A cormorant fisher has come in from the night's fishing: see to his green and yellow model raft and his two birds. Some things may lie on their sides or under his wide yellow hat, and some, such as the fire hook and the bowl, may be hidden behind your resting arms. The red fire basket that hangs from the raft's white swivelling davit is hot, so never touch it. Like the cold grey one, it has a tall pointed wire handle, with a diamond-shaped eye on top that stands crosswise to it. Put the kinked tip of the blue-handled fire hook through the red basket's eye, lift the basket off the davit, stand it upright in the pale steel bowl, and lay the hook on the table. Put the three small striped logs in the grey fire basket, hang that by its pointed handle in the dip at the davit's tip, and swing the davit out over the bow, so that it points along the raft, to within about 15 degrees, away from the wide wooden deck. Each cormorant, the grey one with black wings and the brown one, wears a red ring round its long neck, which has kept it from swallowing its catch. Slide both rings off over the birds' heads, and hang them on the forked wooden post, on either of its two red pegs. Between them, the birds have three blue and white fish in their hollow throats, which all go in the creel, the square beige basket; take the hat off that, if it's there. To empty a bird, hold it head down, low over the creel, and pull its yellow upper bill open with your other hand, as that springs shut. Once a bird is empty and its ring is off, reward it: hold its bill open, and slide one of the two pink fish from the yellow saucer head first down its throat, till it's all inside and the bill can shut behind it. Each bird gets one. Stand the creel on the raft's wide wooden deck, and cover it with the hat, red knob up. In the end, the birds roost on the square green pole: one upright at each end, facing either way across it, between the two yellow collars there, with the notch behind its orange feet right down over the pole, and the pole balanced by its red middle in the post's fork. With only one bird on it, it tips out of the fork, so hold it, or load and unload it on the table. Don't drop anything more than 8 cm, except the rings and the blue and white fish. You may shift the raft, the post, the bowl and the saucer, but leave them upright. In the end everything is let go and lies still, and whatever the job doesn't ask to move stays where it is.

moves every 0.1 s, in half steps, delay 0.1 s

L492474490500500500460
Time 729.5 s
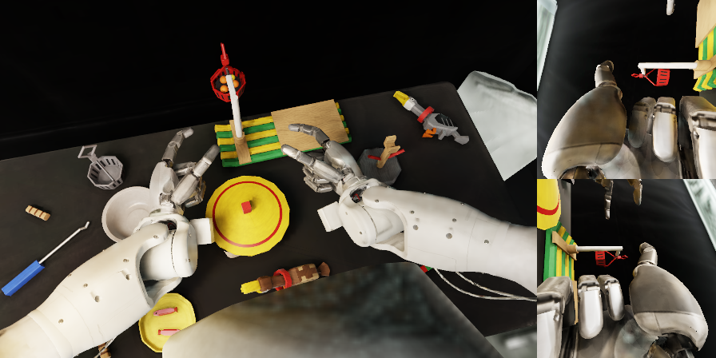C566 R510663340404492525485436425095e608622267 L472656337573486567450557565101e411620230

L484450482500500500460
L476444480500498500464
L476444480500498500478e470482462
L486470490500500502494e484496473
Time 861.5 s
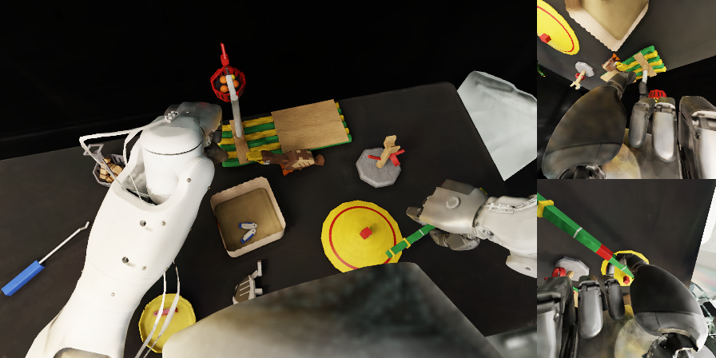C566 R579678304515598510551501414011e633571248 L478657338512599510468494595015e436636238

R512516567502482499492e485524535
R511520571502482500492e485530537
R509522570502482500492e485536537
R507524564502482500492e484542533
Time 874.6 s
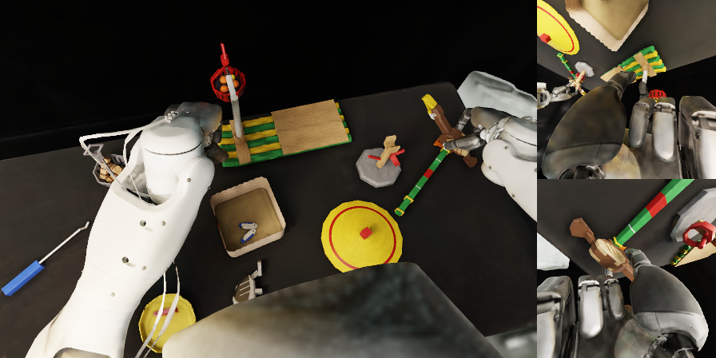C566 R608688359487598516433503426041e625617253 L478657338512599510468494595015e436636238

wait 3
R502478499
R505456495
R507436498
R502426499
R502456499
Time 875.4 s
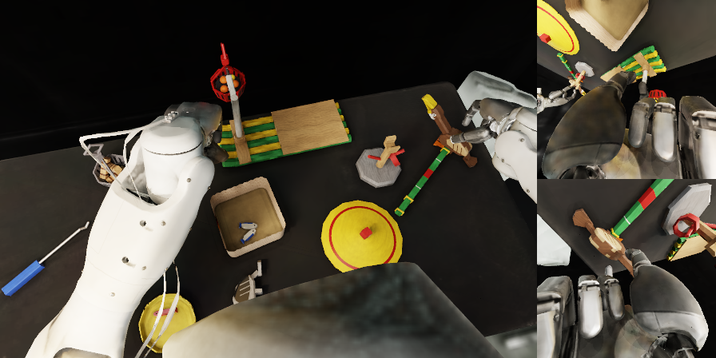C566 R609677358487598516433503426041e628614251 L478657338512599510468494595015e436636238

R504490499
hold
hold
hold
L499488485500500500520
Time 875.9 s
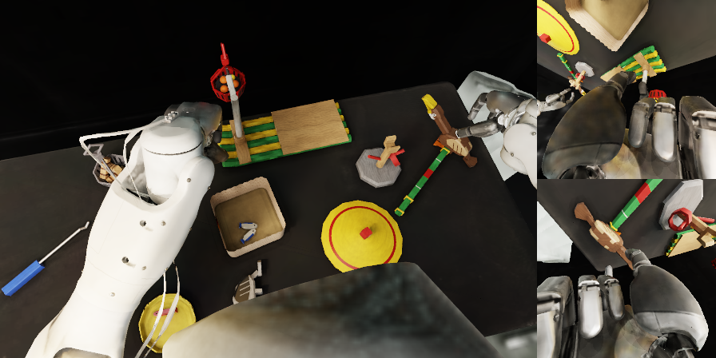C566 R609674358487598516433504426041e629612251 L478657338512599510468494595015e436636238

L499476471500500500520
L498486481500500500509
L499498496
hold
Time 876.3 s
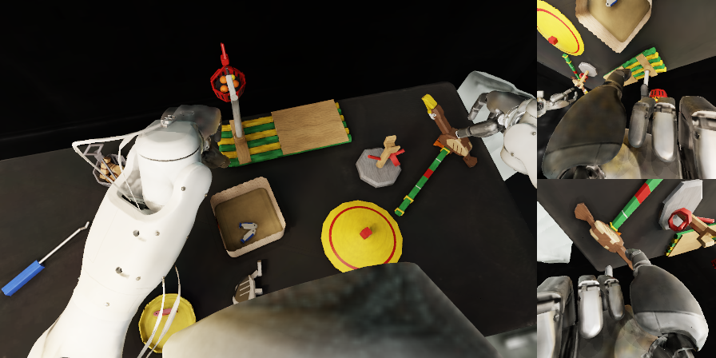C566 R609674358487598516433503426041e629612251 L478654334513599510469494595033e435637236

hold
L500500498e500500500
L505502497499500498500e500500500
L509504496497502495500e498500500
L512504493498504491500e495500497
L517504490499504489500e491500494
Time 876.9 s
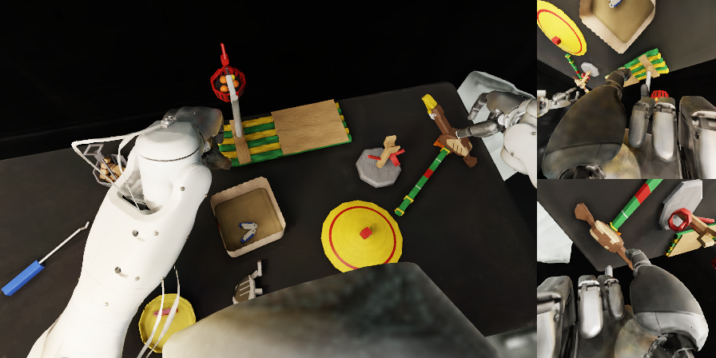C566 R609674358487598516433503426041e629612251 L479654333515598509469497595033e435637236

L522506487497506487500e491500494
L525508483496506484500e491500494
L530508481494506482500e489498493
L530506479492506482500e487498493
